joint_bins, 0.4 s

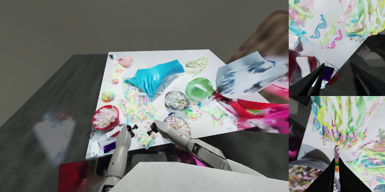R joints -19 -18 63 61 57 -5 57, 413 -51 144, 0 0 -100, 77 64 0, 9. L joints -12 4 -3 -82 -68 39 63, 356 222 187, 0 0 -100, -77 -64 0, 62. Torso joints -65. Base. Camera 159 59 1157, 60 1 -80, 0 -100 -1

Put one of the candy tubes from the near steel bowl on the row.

123 152 132 93 130 131 113 0 128 128 128 128 128 128 128 180 128 128 128 128
